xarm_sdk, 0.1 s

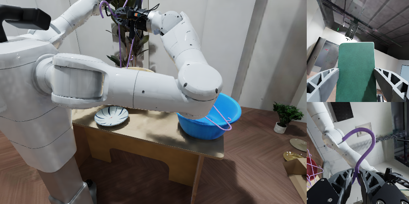R 376 -82 582, 8 99 11, 34 -13 93, 13. L 540 -59 713, -7 -93 36, -91 21 35, 58. Camera -286 -516 637, 79 33 -51, 38 -92 0
right.set_servo_cartesian([375.5, -82.3, 581.7, 83.4, -20.4, 178.0])
right.set_gripper_position(145)
left.set_servo_cartesian([540.3, -59.0, 713.0, 44.4, -59.6, 36.9])
left.set_gripper_position(621)

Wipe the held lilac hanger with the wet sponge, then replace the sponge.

right.set_servo_cartesian([375.7, -82.4, 581.7, 83.4, -20.4, 177.9])
right.set_gripper_position(0)
left.set_servo_cartesian([540.9, -37.5, 686.0, 48.9, -60.6, 33.9])
left.set_gripper_position(184)
